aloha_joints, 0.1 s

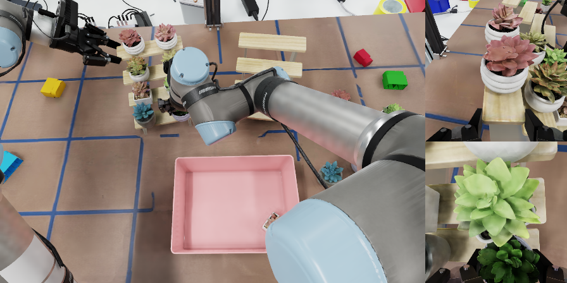R joints 117 -52 89 -145 -86 19, 601 105 72, 24 21 -95, 17 -97 -17, 62. L joints -71 -126 -79 -76 41 105, 744 283 177, 13 -76 -64, -98 -17 0, 51. Camera 165 -18 802, 41 3 -91, -1 -100 -4
[-1.231, -2.203, -1.380, -1.325, 0.714, 1.833, 0.59, 2.045, -0.911, 1.556, -2.536, -1.502, 0.330, 0.71]

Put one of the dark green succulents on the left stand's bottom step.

[-1.231, -2.203, -1.380, -1.325, 0.714, 1.833, 0.13, 2.043, -0.910, 1.559, -2.546, -1.499, 0.336, 0.88]
